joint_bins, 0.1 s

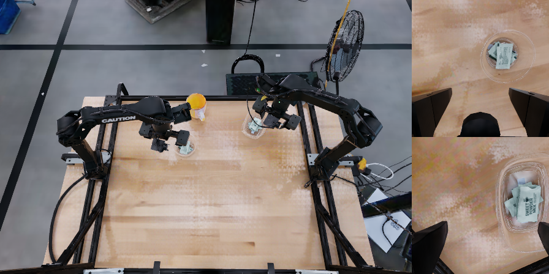R joints -41 90 71 -70 0 -100, 183 -256 127, 1 0 -100, 53 85 1, 79. L joints 19 99 81 -73 0 123, 95 162 130, 0 0 -100, -25 -97 0, 79. Camera -295 4 1025, 41 1 -91, 1 -100 -1

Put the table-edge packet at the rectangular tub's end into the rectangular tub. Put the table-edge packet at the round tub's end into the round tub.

done
